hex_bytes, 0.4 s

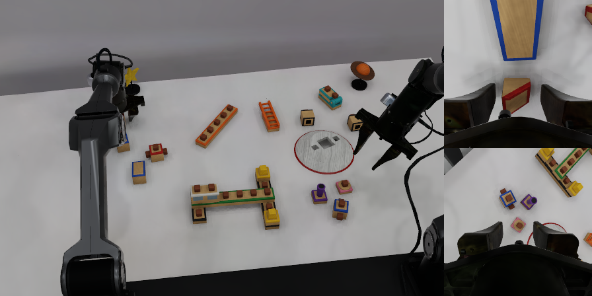R 312 898 808, -39 92 -9, -74 -25 63, 44. L -276 1025 1060, -8 94 32, -97 0 -23, 55. Camera 1047, 0 73 68, 100 0 0

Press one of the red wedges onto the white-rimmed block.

8008008008008008008EC800801805800800800765
